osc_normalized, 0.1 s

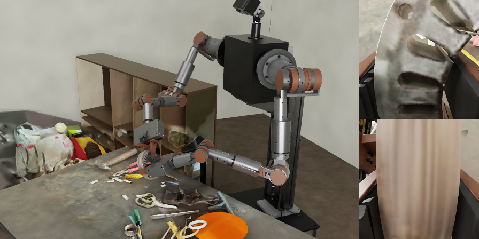R 514 96 138, 20 72 -67, 61 -63 -49, 30. L 558 169 104, 64 -65 -41, -71 -70 -1, 33. Camera 947 1675 898, -32 -88 -34, -94 34 0

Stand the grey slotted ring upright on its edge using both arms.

[-0.004, 0.009, 0.004, -0.034, -0.035, -0.004, 0.99, 0.000, 0.000, 0.000, -0.036, -0.038, -0.001, 1.00]
